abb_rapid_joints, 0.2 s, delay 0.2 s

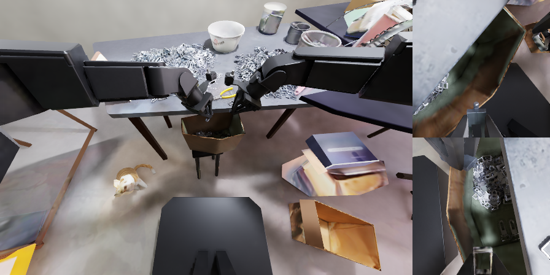R joints -77 37 97 -89 -78 30 47, 540 -76 25, -4 49 -87, 99 -11 -10, 13. L joints 76 -30 -97 100 103 21 -48, 531 17 16, 1 -48 -88, -65 -67 36, 12. Torso joints 131. Base. Camera 218 23 391, 50 1 -87, 0 -100 -1
T_ROB_R: MoveAbsJ [-77.2,37.1,97.0,-89.2,-77.9,30.3,47.3], vmax, fine, tool0;
T_ROB_R: g_MoveTo 12.9;
T_ROB_L: MoveAbsJ [75.6,-30.4,-97.0,99.8,102.9,20.7,-47.8], vmax, fine, tool0;
T_ROB_L: g_MoveTo 12.2;
Set_torso [131.2];
Set_base [0.0,0.0,0.0];

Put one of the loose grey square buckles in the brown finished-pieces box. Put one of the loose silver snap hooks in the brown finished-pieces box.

T_ROB_R: MoveAbsJ [-77.0,37.3,96.9,-89.3,-77.8,30.3,47.2], vmax, fine, tool0;
T_ROB_R: g_MoveTo 7.4;
T_ROB_L: MoveAbsJ [75.2,-30.4,-96.8,100.1,103.3,20.7,-47.4], vmax, fine, tool0;
T_ROB_L: g_MoveTo 5.9;
Set_base [-0.1,-0.2,0.0];
